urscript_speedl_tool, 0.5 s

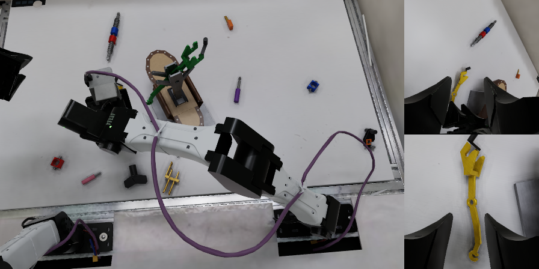R -231 735 319, -21 64 74, 96 1 26, 45. L -395 557 352, -13 59 79, 55 -62 56, 47. Camera 804, -1 94 33, 100 1 0

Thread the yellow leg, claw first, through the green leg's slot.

speedl(in_tool([0.007, -0.012, 0.009, -0.13, 0.15, -0.16]), a=5) # right
rq_move(119) # right
speedl(in_tool([0.000, 0.000, -0.001, 0.00, 0.00, 0.00]), a=5) # left
rq_move(117) # left
